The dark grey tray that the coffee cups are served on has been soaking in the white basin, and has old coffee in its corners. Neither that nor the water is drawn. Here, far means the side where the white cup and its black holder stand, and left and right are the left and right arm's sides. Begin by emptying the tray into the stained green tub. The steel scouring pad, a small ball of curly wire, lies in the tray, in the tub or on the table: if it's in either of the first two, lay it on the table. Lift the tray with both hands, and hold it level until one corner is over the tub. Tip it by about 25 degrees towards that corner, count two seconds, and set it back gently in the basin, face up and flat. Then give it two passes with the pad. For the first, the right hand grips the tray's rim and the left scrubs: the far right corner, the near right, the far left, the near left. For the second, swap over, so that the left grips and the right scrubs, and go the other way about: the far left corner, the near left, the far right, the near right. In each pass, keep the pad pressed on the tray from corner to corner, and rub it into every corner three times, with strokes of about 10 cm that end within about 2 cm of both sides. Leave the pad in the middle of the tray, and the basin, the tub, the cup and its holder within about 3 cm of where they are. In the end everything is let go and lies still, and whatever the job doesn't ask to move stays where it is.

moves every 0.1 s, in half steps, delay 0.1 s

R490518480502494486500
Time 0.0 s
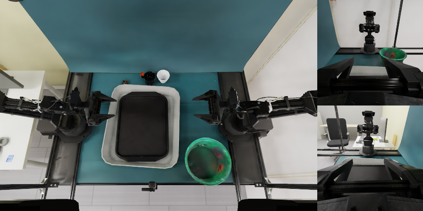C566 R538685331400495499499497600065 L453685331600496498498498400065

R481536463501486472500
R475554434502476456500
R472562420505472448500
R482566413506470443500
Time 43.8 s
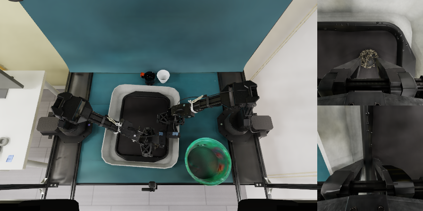C566 R513762335488599500401488506015 L491761308538592498496499400030

L443502572498500505490
L451502596498500510490
L454502619498496514490
L455504625498494514490
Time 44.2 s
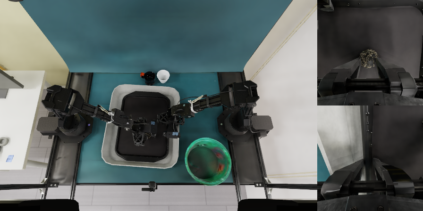C566 R513762335488599500401488506015 L482761324534594498494500400030

L453506622498496514490
L452506620498496514490
L452506620498496514490
L453506622498496514490
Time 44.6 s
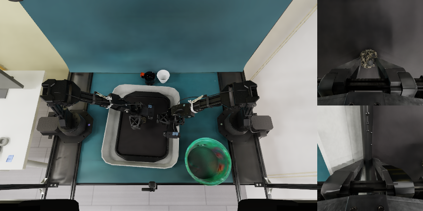C566 R513762335488599500401488506015 L475761344527596499494500400030

L449504597498496510490
L447502571498496505490
L430502568
L412502577
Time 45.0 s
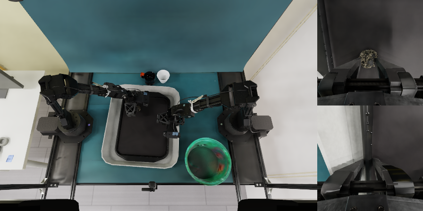C566 R513762335488599500401488506015 L465761361522597499495500400030

L417506575
L431510563
L487512498498502501490
L536512448498508501490
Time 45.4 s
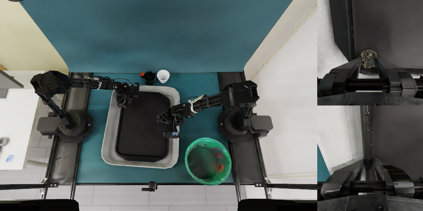C566 R513762335488599500401488506015 L452762374522597500496500400030

L575508409498508501490
L598508390498508501490
L593506397500508500490
L576508413498508501490
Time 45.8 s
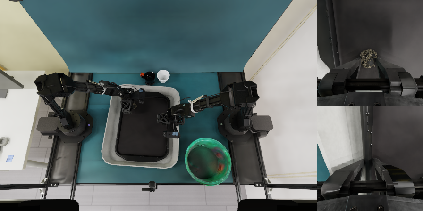C566 R513762335488599500401488506015 L462762362522597499495500400030

L525504478498502501490
L480500535498496501490
L438498575498494501490
L410500596500492500490
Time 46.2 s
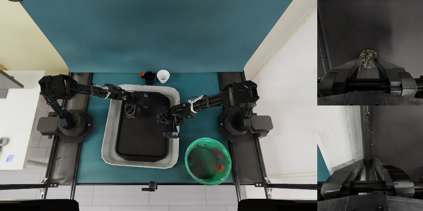C566 R513762335488599500401488506015 L465761360522597498493500400030

L415506580500494500490
L433510562
L490512498498502501490
L534512448498506501490
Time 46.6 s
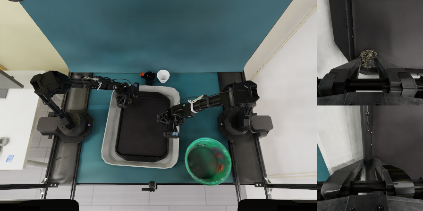C566 R513762335488599500401488506015 L452761374522597500496501400030

L575510409498510501490
L598508390498508501490
L594506399498508501490
L578506412498508501490
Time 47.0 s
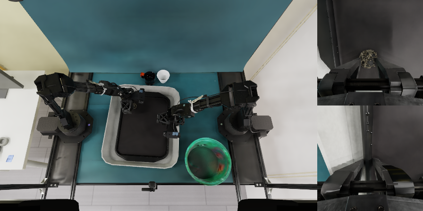C566 R513762335488599500401488506015 L463762362522597500495501400030

L547506446
L527504470
L516506483
L516502487
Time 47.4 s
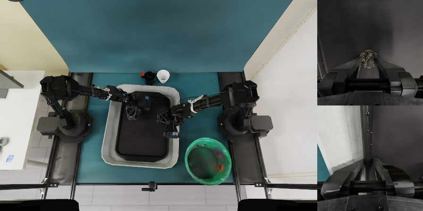C566 R513762335488599500401488506015 L468762355521598499493500400030

L513504486
L513502486
L510504488
L511502490
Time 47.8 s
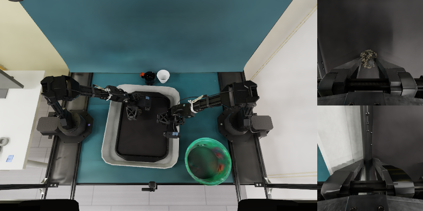C566 R513762335488599500401488506015 L469762355521598499493500400030

L511502490
L486498521500498500490
L462496553500492500490
L429496584499492498490
L404500602498492501490
L409506586498494501490
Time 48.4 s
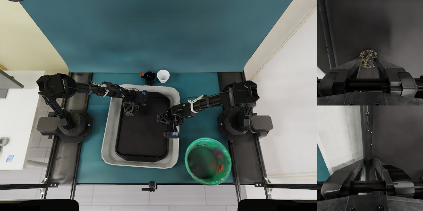C566 R513762335488599500401488506015 L462761364522597499493500400030

L425510564498494501490
L482510500498500501490
L530510450498506501490
L569508412498508501490
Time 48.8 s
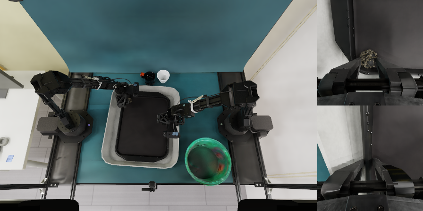C566 R513762335488599500401488506015 L454762372522597500496501400030

L595508392498508501490
L587506403498508501490
L569506417499508503490
L536504409
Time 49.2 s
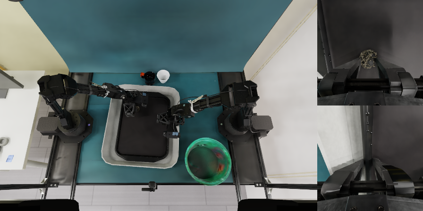C566 R513762335488599500401488506015 L467762358522597499494500400030

L513502390
L500504374
L490504368
L484506371
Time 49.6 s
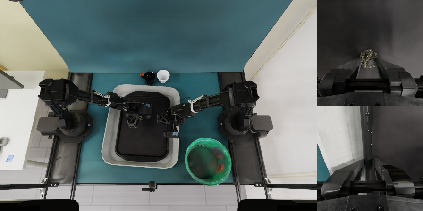C566 R513762335488599500401488506015 L470761338522597498494500400030

L484508373500504504490
L483506376
L482504374500506504490
L466500400501506502490
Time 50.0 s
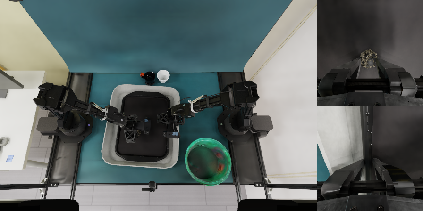C566 R513762335488599500401488506015 L467762317521598498494499400030

L450496427
L419498432
L398500425
L402506429
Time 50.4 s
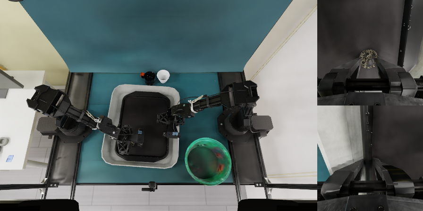C566 R513762335488599500401488506015 L458761305520598498495499400030

L418512441
L479512495501500502490
L528512542501494502490
L573510575501492502490
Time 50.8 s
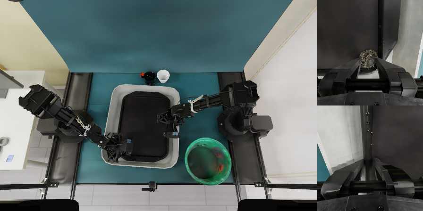C566 R513762335488599500401488506015 L449762299520598497492499400030

L603508589501492502490
L594506582501494502490
L577504566499494503490
L518500509499500503490
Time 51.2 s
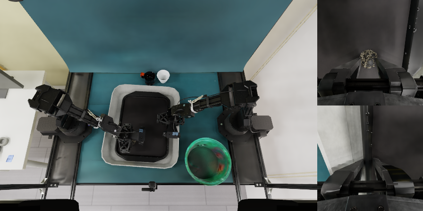C566 R513762335488599500401488506015 L463762311520598498494499400030

L473496460500506500490
L425496426500508500490
L397498410500508500490
L401506423500506500490
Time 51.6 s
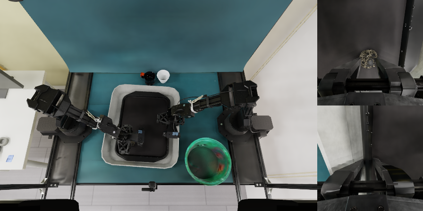C566 R513762335488599500401488506015 L458761305520598498495499400030

L419510440
L479512495500500500490
L528512542501494502490
L574510577501492502490
